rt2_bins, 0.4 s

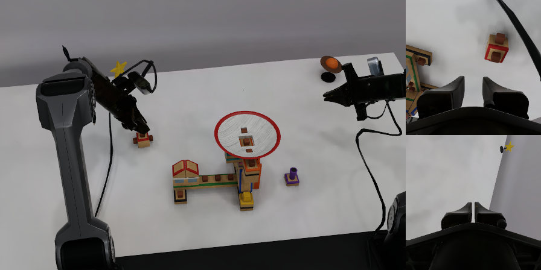R 418 -271 168, 51 64 -58, 53 29 80, 4. L 437 206 98, 0 -54 -84, 96 24 -15, 24. Camera -489 151 1047, 68 -7 -73, -11 -99 0

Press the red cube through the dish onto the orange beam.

0 128 128 128 128 128 128 248 138 136 118 133 113 113 193
